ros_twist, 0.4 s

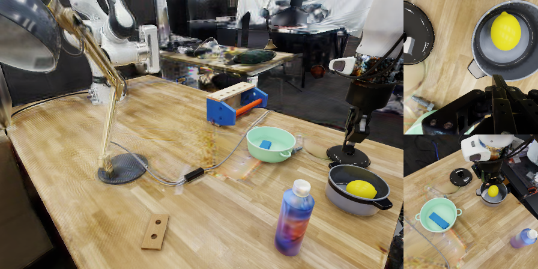R 366 39 126, 1 0 -100, -46 89 -1, 0. Camera 217 588 428, 70 -52 -49, -61 -79 -2

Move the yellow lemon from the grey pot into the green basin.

twist: {linear: {x: -0.069, y: 0.008, z: -0.031}, angular: {x: -0.01, y: 0.02, z: 0.27}}
gripper: {position: 0.054}
